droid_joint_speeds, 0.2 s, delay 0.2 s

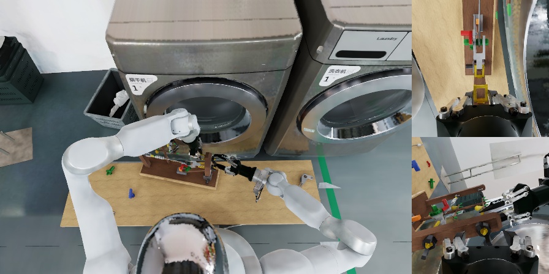R joints -29 28 -34 94 -29 31 19, 486 -79 427, 44 89 -4, 24 -7 97, 68. L joints -51 -71 96 -81 123 -30 -53, 503 -7 433, -6 -22 -97, 98 -19 -1, 26. Camera 41 -41 1491, 47 1 -88, -3 -100 -2

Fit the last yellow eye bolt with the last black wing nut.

[-0.08, 0.12, 0.02, -0.13, -0.76, -0.37, 0.55, 0.28, 0.00, 0.00, 0.00, 0.00, 0.00, 0.00, 0.00, 1.00]
